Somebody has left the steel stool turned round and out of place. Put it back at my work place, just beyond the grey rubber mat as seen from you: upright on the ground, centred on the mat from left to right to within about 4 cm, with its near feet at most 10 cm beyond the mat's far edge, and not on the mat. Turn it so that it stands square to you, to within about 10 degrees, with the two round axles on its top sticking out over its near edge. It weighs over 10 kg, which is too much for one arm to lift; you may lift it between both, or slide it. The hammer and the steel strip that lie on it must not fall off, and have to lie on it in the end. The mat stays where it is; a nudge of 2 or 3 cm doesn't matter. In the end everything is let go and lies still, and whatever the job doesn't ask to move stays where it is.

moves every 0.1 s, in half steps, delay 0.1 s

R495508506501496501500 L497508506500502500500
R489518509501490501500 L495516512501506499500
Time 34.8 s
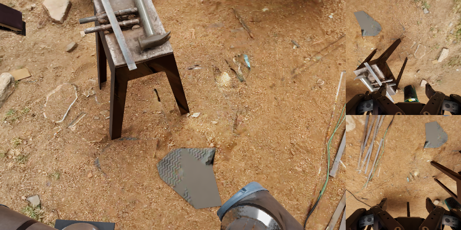C566 R583582320505586550400502506087 L422583327503588547400501506088

R474542523503478505500 L489538525504514498500
R462562533505468507500 L484558536505520497500
R443592548508452509500 L473586554508530497500
R430616560508440512500 L467608567510536495500
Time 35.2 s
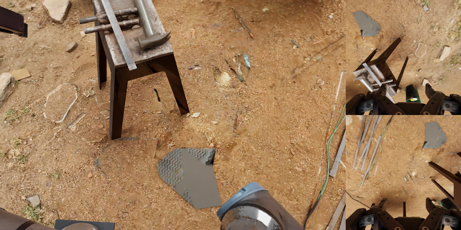C566 R581586322499586551400500498087 L420587329506587548401501511088

R416636570511430515500 L460628580511544494500
R406650575512422516500 L457642587512548492500
R399658576512418516500 L455650592515552492500
R395662578514416518500 L455654592515552492500
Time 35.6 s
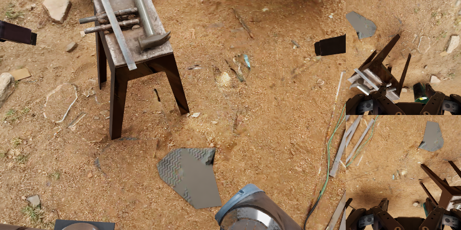C566 R570604331477583551406495467087 L416604340518585550405503530088

R392664575514414518500 L458656592515554492500
R389666573512414519500 L461658591515554492500
R389666570512414519500 L465658593515554492500
R388668568512414519500 L470660594515554492500
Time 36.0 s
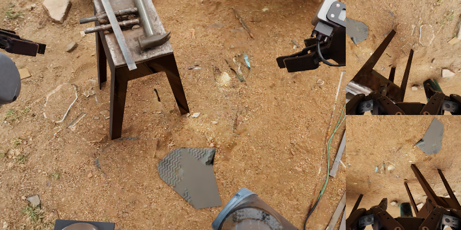C566 R557623341454578543424491436087 L411622351532581549414504551088

R386668564512414519500 L474660595516554491500
R384668563514414518500 L480660595516554491500
R384668560514414518500 L488658597516554491500
R386668559515414519500 L498658595516554491500
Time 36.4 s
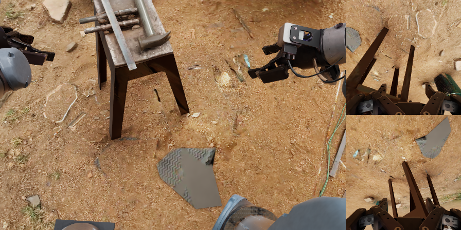C566 R544643348436572527452490413087 L408641362546577545428503569088

R385668556515414519495 L512658594515554492495
R384670554514414520495 L523658591515554492495
R384668552512414519494 L540654587515554492494
R382668548512414519490 L553652585515552492490
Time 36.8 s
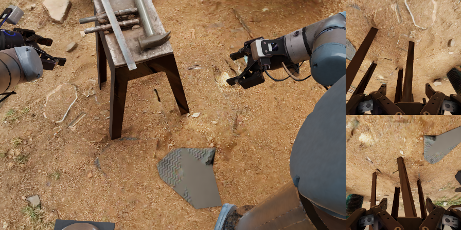C566 R532661354426566508483493402085 L409658372556573538443501582087

R383652540511420518495 L567634579512548492493
R383636532511426515500 L576616574512542492500
R392608521508440512494 L576588562510534495494
R401582511508452509500 L572564554507526495500
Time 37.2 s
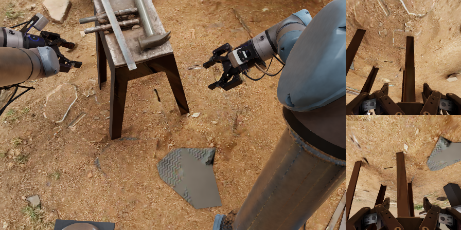C566 R516680360422561483520498402078 L417676383566569529462498592078

R422552503505468507500 L560536541505518497500
R438530498503480505500 L551518530504512498500
R459514495500488503500 L534506519503506500500
R476506497 L522502512
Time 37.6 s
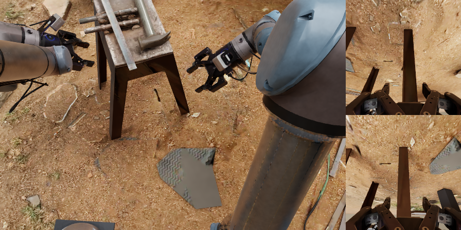C566 R507686360423559474533501405075 L424680387569568525469496595076

R486502498 L513500506
R493502499 L507500504
R497502500
hold
